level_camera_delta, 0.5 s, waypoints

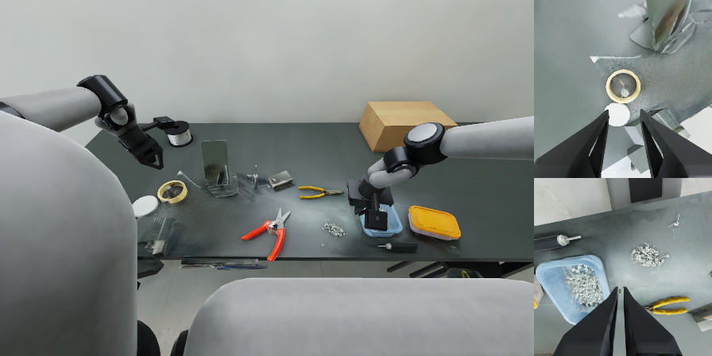R 254 483 328, 0 100 0, -98 0 19, 7. L -340 408 456, 11 98 13, 76 0 -65, 41. Base. Camera 561, -1 72 69, 100 1 0

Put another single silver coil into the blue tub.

R558504502501512499494 L500500500500500500501 B500500500
